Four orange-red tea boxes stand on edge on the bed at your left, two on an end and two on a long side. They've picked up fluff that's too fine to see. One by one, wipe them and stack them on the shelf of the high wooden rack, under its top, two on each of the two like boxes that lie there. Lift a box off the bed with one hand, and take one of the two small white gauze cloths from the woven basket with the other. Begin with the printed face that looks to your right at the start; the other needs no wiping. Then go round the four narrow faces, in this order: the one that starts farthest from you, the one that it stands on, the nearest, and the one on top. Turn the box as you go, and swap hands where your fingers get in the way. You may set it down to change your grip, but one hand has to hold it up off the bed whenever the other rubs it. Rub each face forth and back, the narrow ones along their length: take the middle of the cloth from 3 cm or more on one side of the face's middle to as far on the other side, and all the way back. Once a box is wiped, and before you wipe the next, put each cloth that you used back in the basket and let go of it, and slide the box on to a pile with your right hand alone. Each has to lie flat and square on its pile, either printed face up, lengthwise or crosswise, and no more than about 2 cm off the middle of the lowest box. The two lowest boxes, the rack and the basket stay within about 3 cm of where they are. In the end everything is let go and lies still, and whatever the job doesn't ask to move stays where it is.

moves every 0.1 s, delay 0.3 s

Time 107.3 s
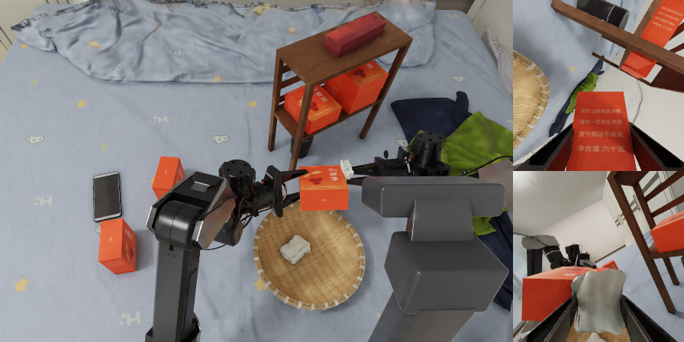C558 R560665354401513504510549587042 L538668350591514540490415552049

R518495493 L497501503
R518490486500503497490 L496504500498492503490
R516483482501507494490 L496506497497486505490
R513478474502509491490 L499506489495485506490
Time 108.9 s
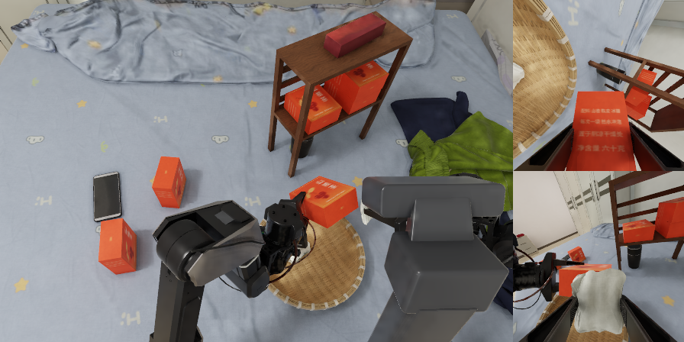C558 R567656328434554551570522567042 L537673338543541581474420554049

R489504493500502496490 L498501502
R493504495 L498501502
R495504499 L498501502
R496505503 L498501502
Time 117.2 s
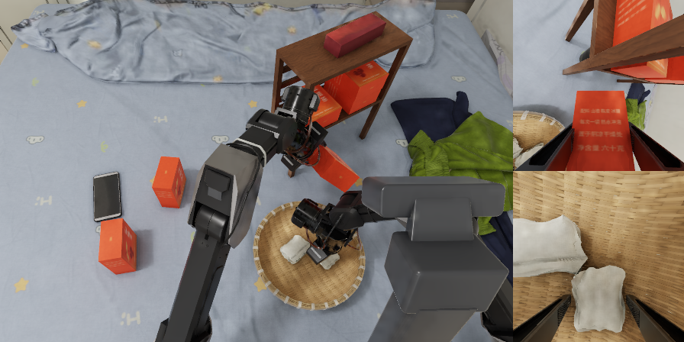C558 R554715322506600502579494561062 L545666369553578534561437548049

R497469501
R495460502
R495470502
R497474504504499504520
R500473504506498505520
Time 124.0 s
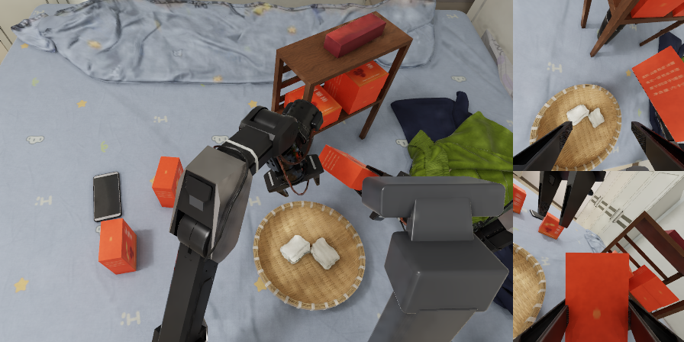C558 R571662353446531578542430557049 L533664341534594507593466514067

L499525489501518507500
L499525490502519508500
L499525490502519507500
L499525490501519507500
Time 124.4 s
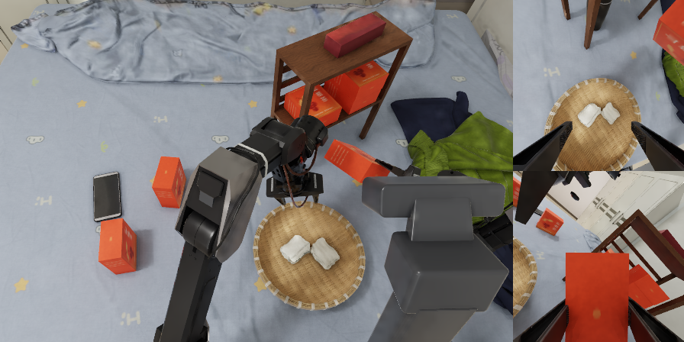C558 R574662355447530579542428556049 L533673337525597502596475488067

L499524490501518508500
L500523491501518507500
L501524490501519507500
L501524490501518508500
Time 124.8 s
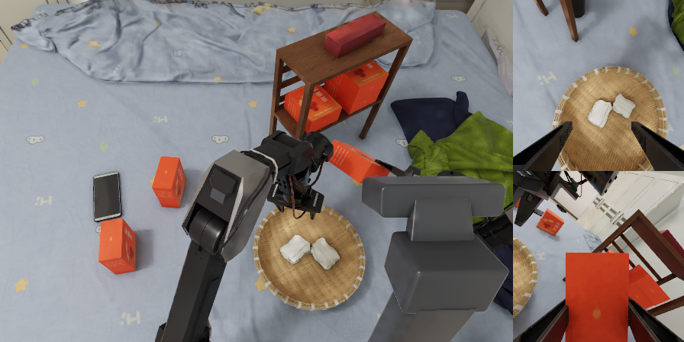C558 R574662354446530579542428556049 L532682334515599500591486461067

L502523488501518507500
L503522487502517507500
L503521486502516507500
L507520483502514506500
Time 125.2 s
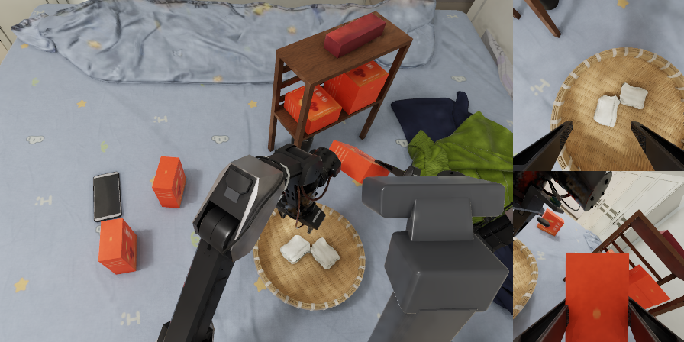C558 R574662354446530579542428556049 L533689331507600499580494441067

L507518483502510505500
L505513486501507503500
L502512494501503501500
L499513499
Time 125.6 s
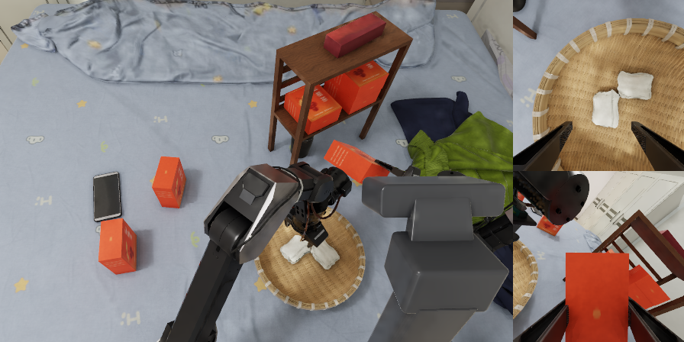C558 R574662354446530579542428556049 L535698325497600503566504425067

L498513500
L497512499
L497510500
L497509500
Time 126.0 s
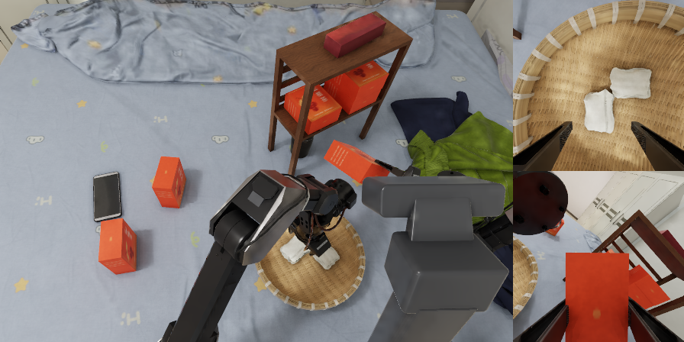C558 R574662354446530579542428556049 L537702324498600504564505423067

L497509501
L497510501
L497507501
L497504500
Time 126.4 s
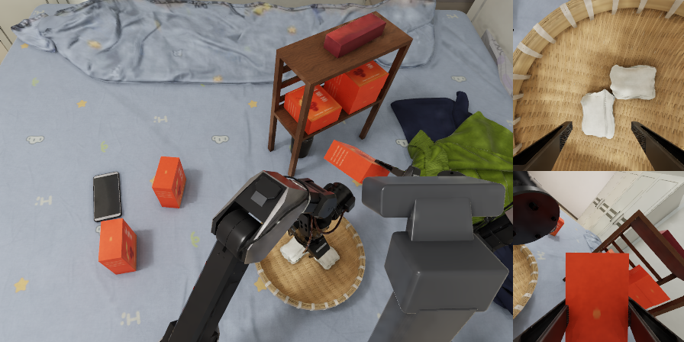C558 R574662354446530579542428556049 L537705324497600505564505423067

L498502500
L498502500
L498501500
L498501500
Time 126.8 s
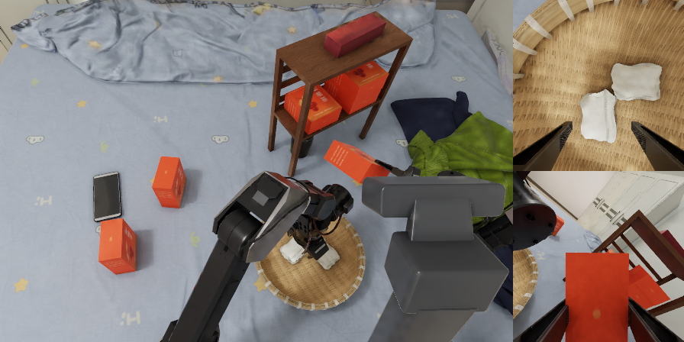C558 R574662354446530579542428556049 L536706324497600504564505423067

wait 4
L499507501499502501500
L499513502
L499512502
L500510501500501500500
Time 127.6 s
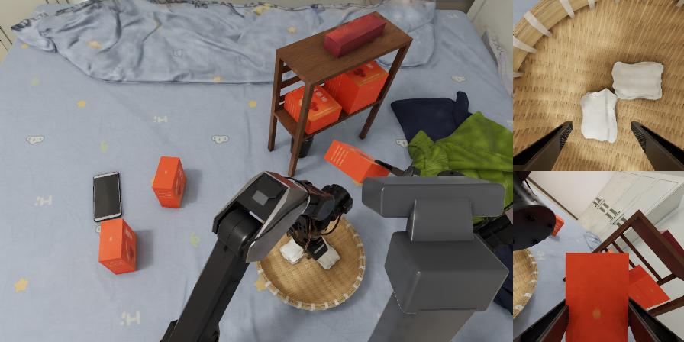C558 R574662354446530579542428556049 L536707324496600504562505422067

L500509500
L499509500
L499508499
L500507500
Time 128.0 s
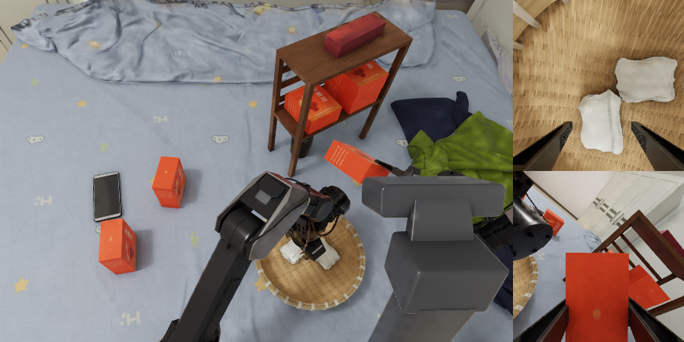C558 R574662354446530579542428556049 L536711325496600504561506421067

L500507500
L500506499
L499504499
L500503499
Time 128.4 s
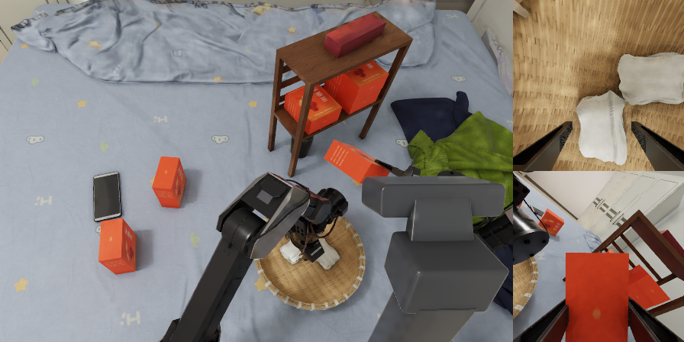C558 R574662354446530579542428556049 L535714325496600504561506421067

L500502500499500500460
L500502499499500500460
L501501500500500500460
L501500500500500500460
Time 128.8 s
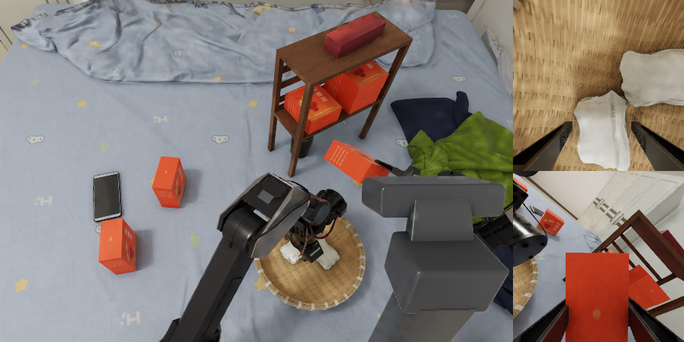C558 R574662354446530579542428556049 L535715325496600504561506421060

L501500500500500500460
L501500500500500500460
hold
hold
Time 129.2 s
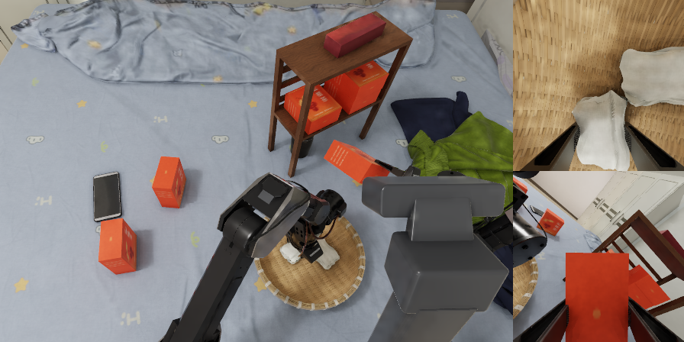C558 R574662354446530579542428556049 L535715325496600504561506421044

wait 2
L501493500
L501485499
L502472500
L504462500
L505467502
L501468508502500493490
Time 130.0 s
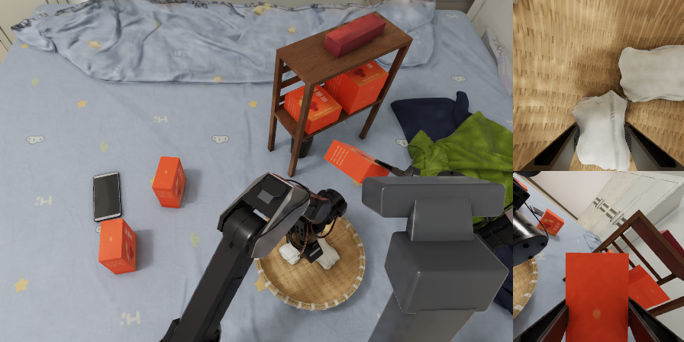C558 R574662354446530579542428556049 L534713324494600502561505421044

L497466513502499489490
L494469513503498490490
L493467514504498489490
L495464512503499486490
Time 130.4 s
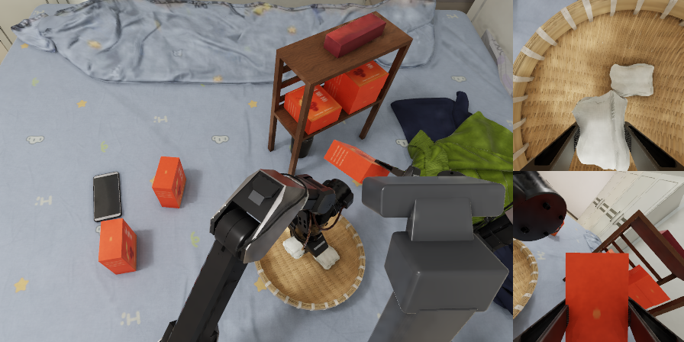C558 R574662354446530579542428556049 L536700325502600502561501421044

L494467512503498487490
L494464513505497487490
L494462511505498485490
L494467509505498487490
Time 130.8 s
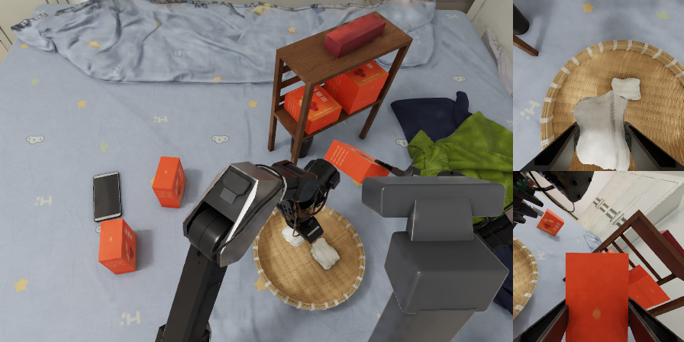C558 R574662354446530579542428556049 L534690329516599506562495421044

R492500495 L493465511505498487490
R484500490 L495462510505499485490
R484501490 L494469510505498488490
R481503487 L494467509506497486490
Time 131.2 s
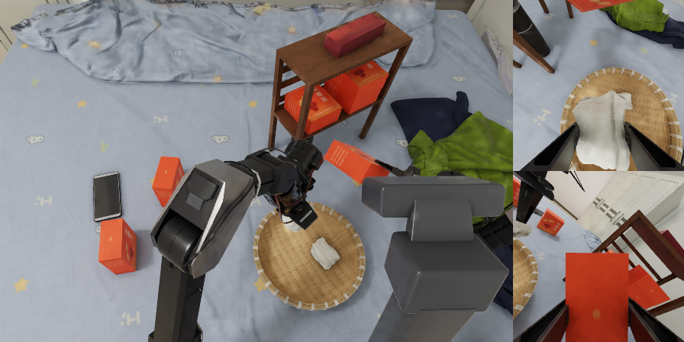C558 R573661354447530579542428555049 L533676333536593512561486422044

R477503485 L495464509505498483490
R480503487 L494473507504498489490
R480503487 L495474508505498489490
R480502487 L498474506505499486490
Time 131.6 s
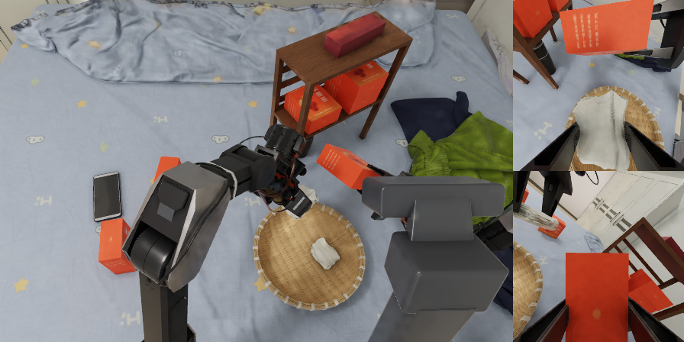C558 R566661349447529579542428555049 L532663336554582517559478422044

R480501488 L496479507504498489490
R484501490 L498483506504498491490
R487501493 L500487505503499492490
R487501493 L500491503502499494490
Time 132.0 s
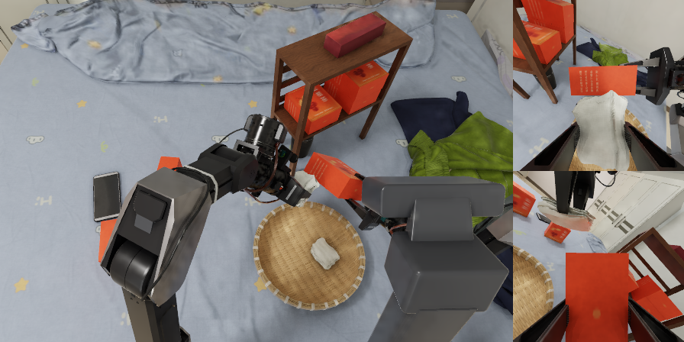C558 R559662344446530579542428556049 L532655339565573523556474422044

R489502494 L500492503501499495490
R494501497 L500495501501499497490
R497501499 L501500502
L503503501
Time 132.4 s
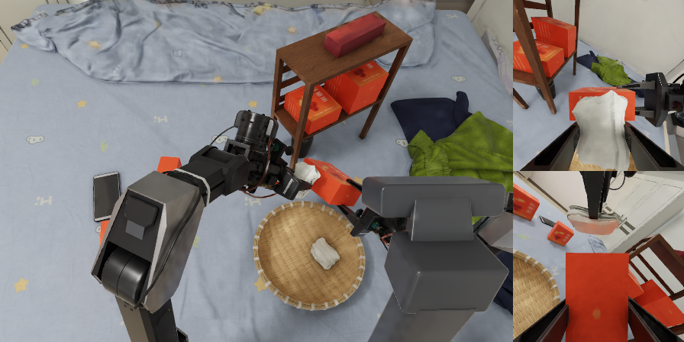C558 R554662341446530579542428556049 L532650341572564526554471421044

L504505501
L505506500
L505506500
L504504499
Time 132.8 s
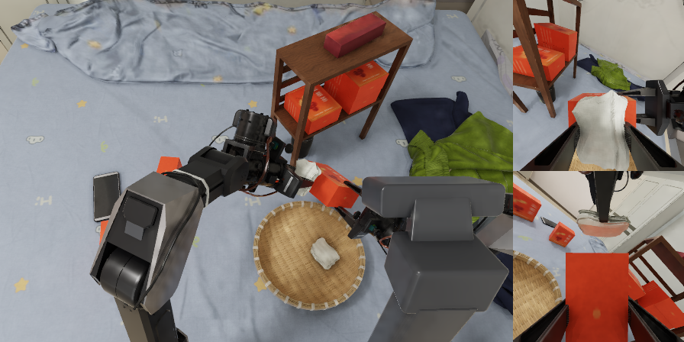C558 R554662340446530578541428556049 L533650342573563528555472421044

L502502499
hold
hold
hold
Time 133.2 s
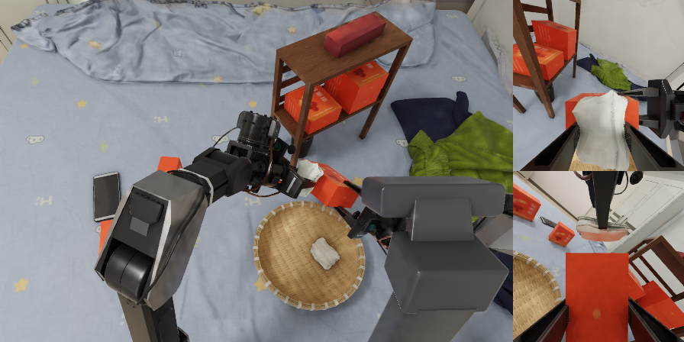C558 R554662340446530579541428556049 L534651343573563528555471421044

L498512509
L495522520
L494521516
L495518517
L497512520
L499511518
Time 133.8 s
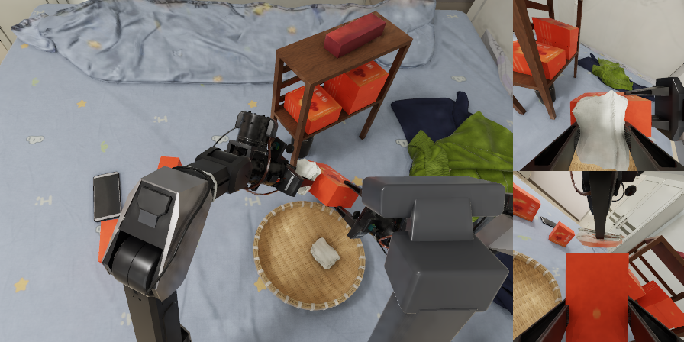C558 R554662340446530579542428556049 L533657347572564527555471422044

L503512511
L508504497
L511497486
R499498499 L517491474
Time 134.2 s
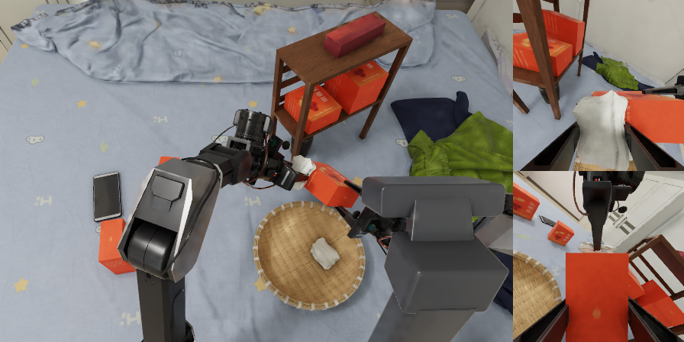C558 R554662341447530579542428556049 L533660352572563528555471422044

R498498499 L521487467499503499490
R498497500 L517489474499503498490
R498497500 L517490474
R499497500 L519491470
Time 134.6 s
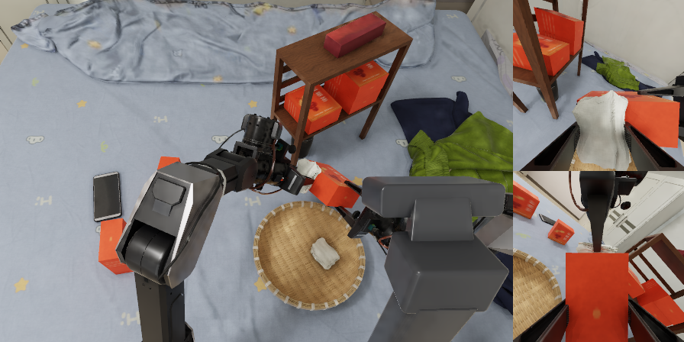C558 R554663341447531579541428556049 L537658346571564529557472423044

R500498500 L516492475500503499490
R500497500 L511495480499504499490
R500498501 L508497484
L503502494
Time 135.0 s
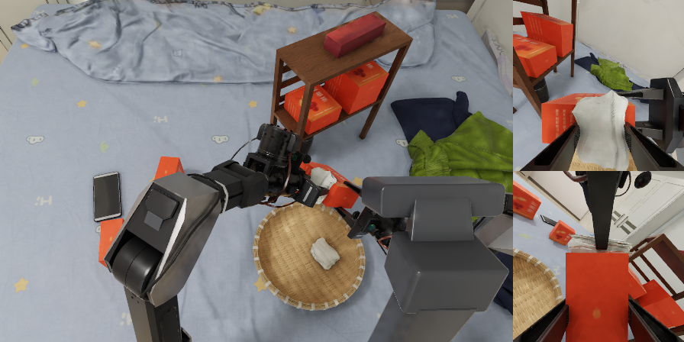C558 R554663340446531579541428556049 L543654338572562529556472422044

L496507506
L487514520
L481519530
L485517525499498503490
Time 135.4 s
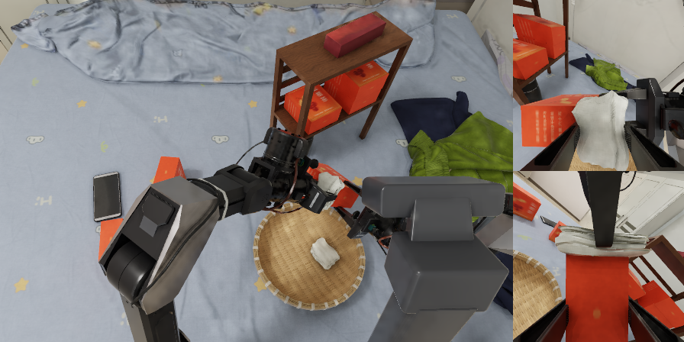C558 R554662340446530579541428556049 L545653336575561527553470420044

L485517525499498502490
L483517527
L483516525
L488514519
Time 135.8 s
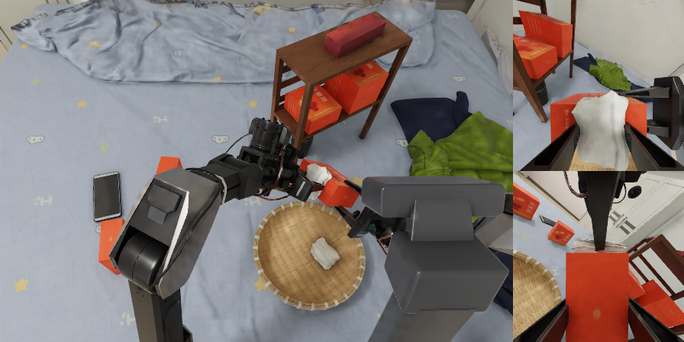C558 R554662341447531579542428556049 L539657345575561526552470420044

L491511515
L488505510
L487499503
L487491495
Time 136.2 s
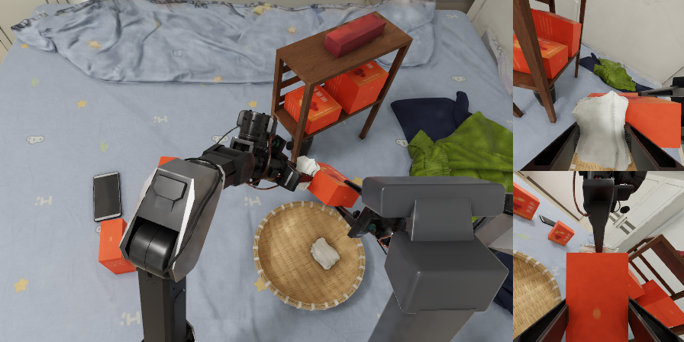C558 R554662341447530579542428556049 L534660352574562527553470421044

R502502501 L488485491
R509501508504501495490 L489490486500500505490
R515499515507501491490 L490499483498500511490
R519496522511501489490 L496512480496501515490
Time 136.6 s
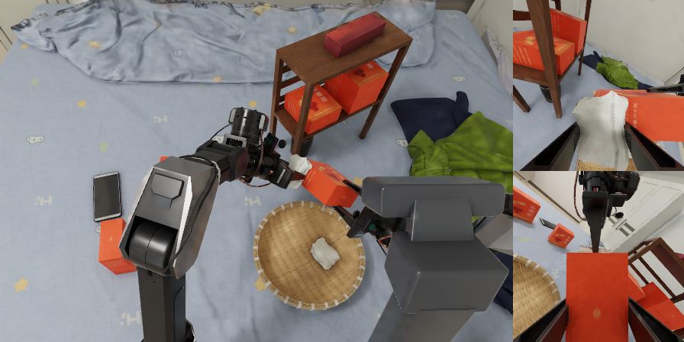C558 R553661340445529578542428556049 L530659352573563526554470422044

R520492525513500488490 L501518480496503517490
R521488527514500489490 L505525480495503518490
R521487528514500488490 L508530481494503518490
R515491519509501493490 L508521487496503510490
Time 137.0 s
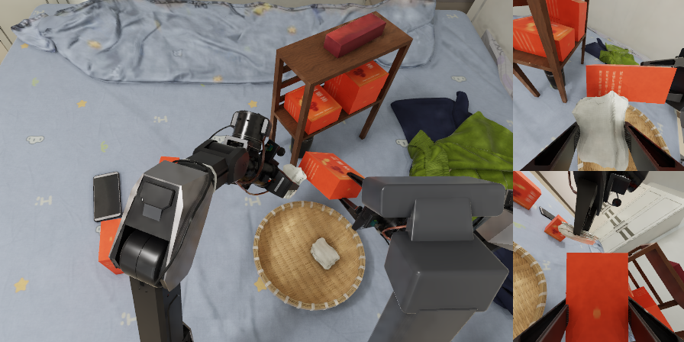C558 R557659347447523581530415544049 L526663344558578523560478423044

R513492517508501494490 L508522488496502510490
R513492519511499490490 L506528486496501514490
R514492519509501492490 L509524486496502511490
R514493518509501493490 L509527486495502512490
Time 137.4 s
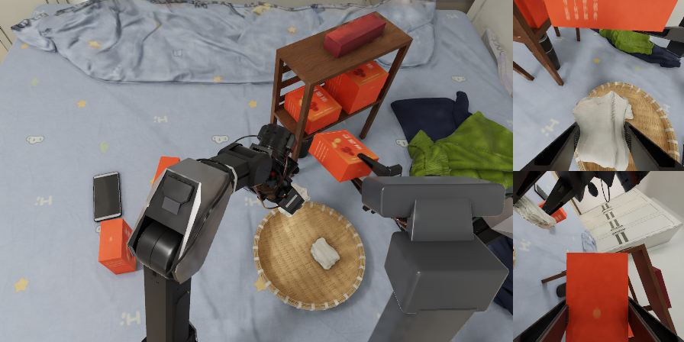C558 R562654355448516584520407531049 L528672339544588517562484423044

R513492518511499491490 L508530486496502514490
R512494516509500492490 L509527486496503512490
R511498514507501493490 L508531484495502513490
R509499513506500493490 L507533485496501514490
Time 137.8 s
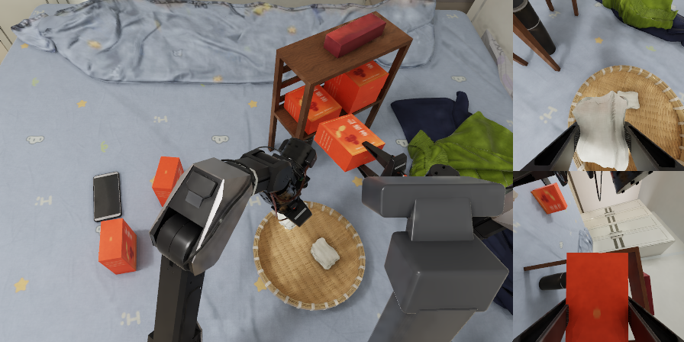C558 R566650361447509584509402516049 L530681335527596512563492423044

R508500511505501495490 L508528486496502512490
R506502507502502497490 L507530485497503512490
R503505503 L507531486498502512490
R502506501 L506525487498502508490
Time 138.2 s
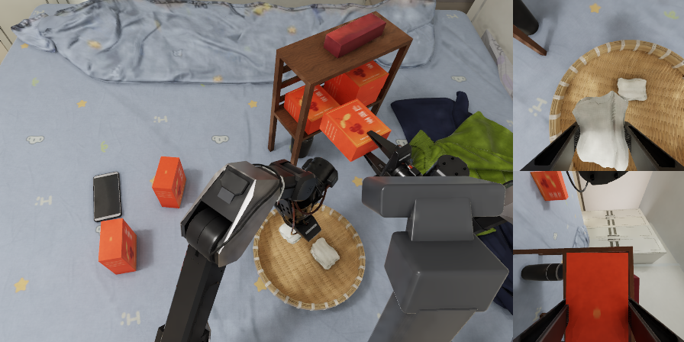C558 R569646366447502585501400503049 L533692329509599507563499422044

R501506501 L503524493498501504490
R501506501 L500522499
R502506501 L498520500
R501505501 L497517500
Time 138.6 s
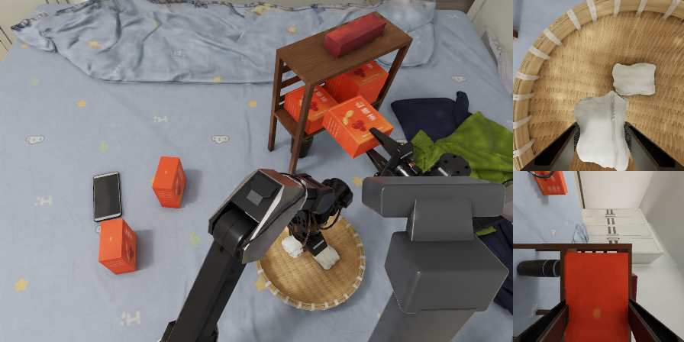C558 R570646367448501585500400502049 L535704324496600503561505421044

R501504500 L497514500
R501503500 L498511500
L497510500
L497509501
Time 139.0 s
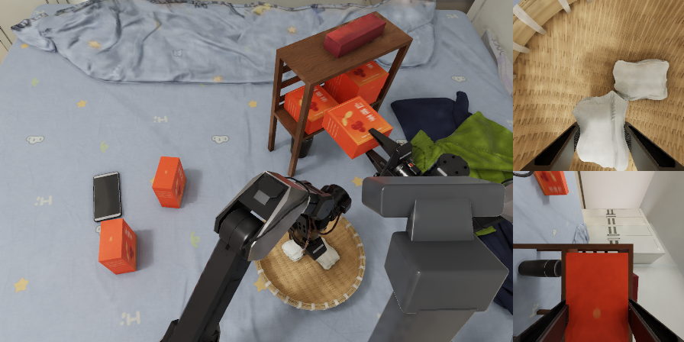C558 R570647367448502585499400502049 L536709325496600504561505421044

L497509501
L497509500
L498508500
L498505500
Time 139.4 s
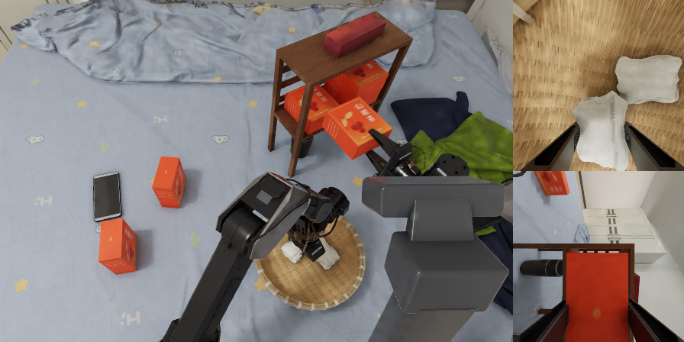C558 R570647367448503585499400502049 L536713325496600504561505421044

L498502501
L498501501
L498501501
hold
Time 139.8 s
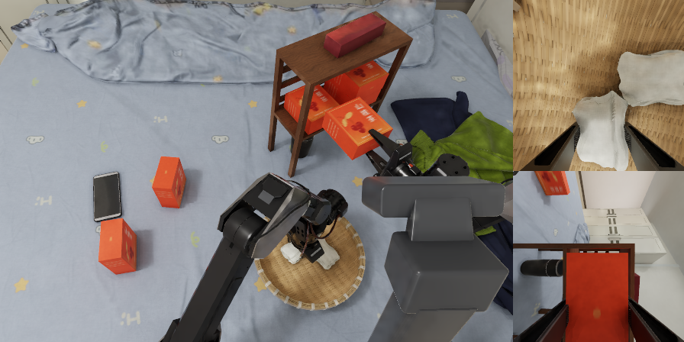C558 R570647367448503585499400502049 L535715325496600504561505421044

hold
hold
hold
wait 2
L500500500500500500519
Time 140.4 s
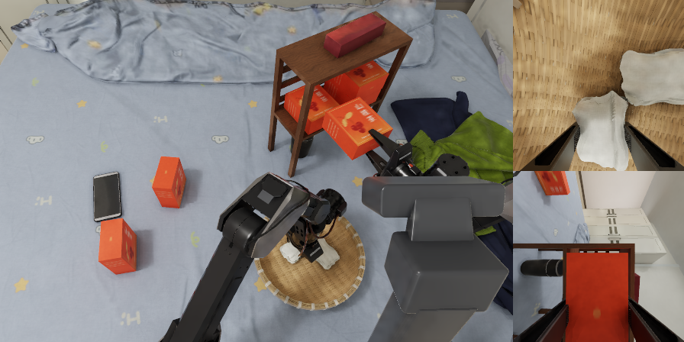C558 R570647367448503585499400503049 L535715325496600504561506421044

L500500500500500500519
L500500500500500500516
hold
hold
hold
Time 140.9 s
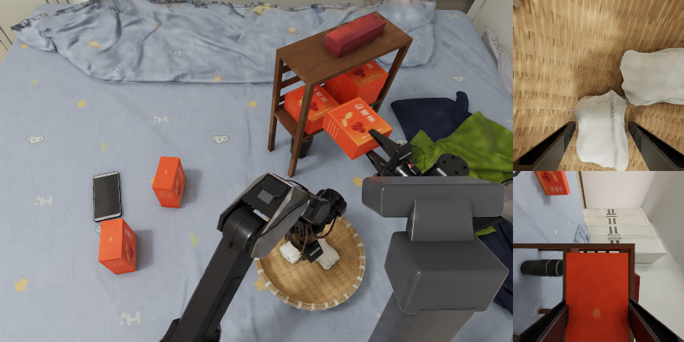C558 R570647367448503585499400503049 L535715325496600504561506421061

hold
R492504512501498501490 L500492499
R485509524502497501490 L501483499
R487510522 L502484500
R486510523 L505476502
R482505528500499501490 L504470500
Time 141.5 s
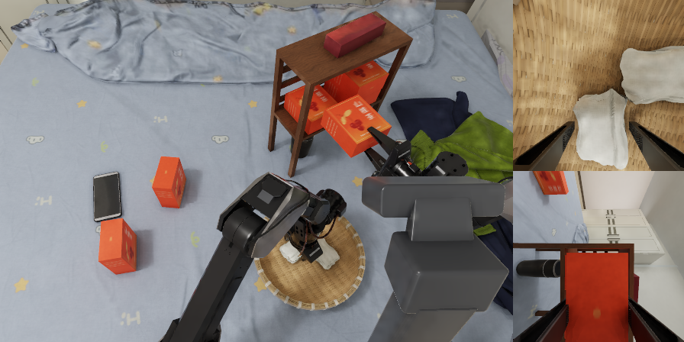C558 R568647370447501585500400501049 L534714324495600503561505421062

R483499527 L506469501
R484502526 L495469505502498497519
R484503527 L483470506502495497519
R485500525 L477471506502494497510
